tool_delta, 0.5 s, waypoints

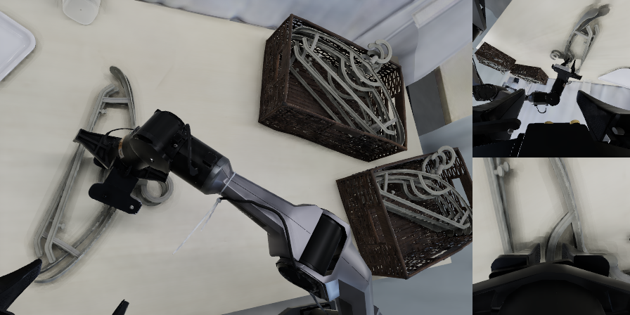R 70 656 184, -16 98 9, 94 18 -30, 29. L 25 438 -27, 51 57 65, -86 28 42, 99. Camera 684, 43 85 31, 89 -45 0

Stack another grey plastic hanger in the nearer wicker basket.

R499500501499500500471 L500500500500500500501
